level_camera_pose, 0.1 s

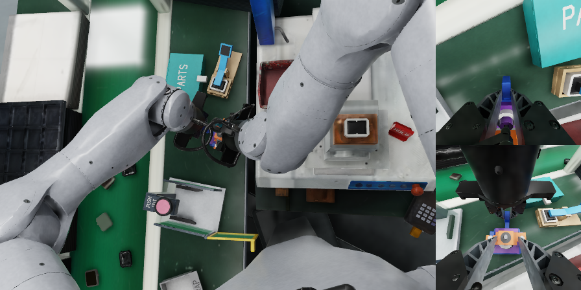R -155 783 140, -53 81 24, 41 0 91, 36. L -210 835 162, 9 100 -3, 40 -1 92, 14. Camera 829, -21 97 14, 98 21 0
R461696285447581524541500591036 L447709290509600497540499592014

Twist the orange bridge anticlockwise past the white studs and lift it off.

R461698285447582524540499591031 L447709290509600497540500592000
